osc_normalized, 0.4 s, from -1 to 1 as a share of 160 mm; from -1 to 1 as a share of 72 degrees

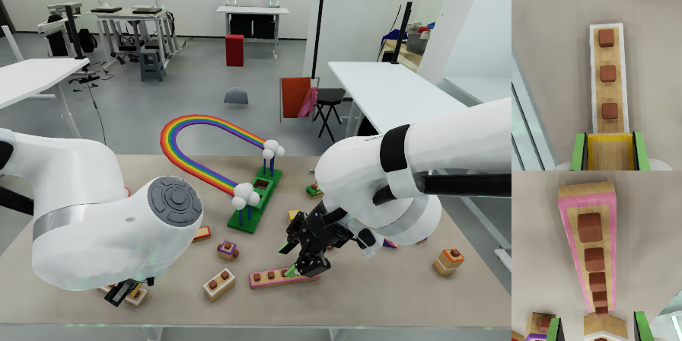R 275 -80 64, -9 52 -85, -99 -16 1, 54. L 225 241 59, 18 46 -87, 93 -36 0, 31. Camera -69 1 584, 79 -2 -61, -1 -100 2

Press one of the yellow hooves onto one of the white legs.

[0.000, 0.000, 0.000, 0.000, 0.000, 0.000, -0.32, 0.004, -0.002, -0.087, 0.000, 0.000, 0.000, 0.99]
